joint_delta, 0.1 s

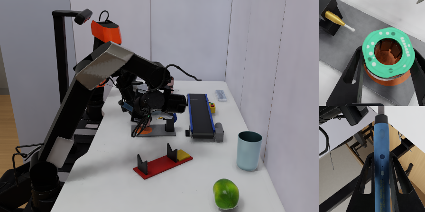R joints 18 115 -89 73 57 7, 234 -103 126, -39 76 -52, -12 -60 -79, 15. L joints -54 105 -38 -36 0 4, 260 -10 44, 45 -65 -61, -82 -57 -1, 44. Camera 354 -1099 573, -3 92 -40, 100 4 0

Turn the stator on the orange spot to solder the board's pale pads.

R498499499501502498485 L446499497494617417489
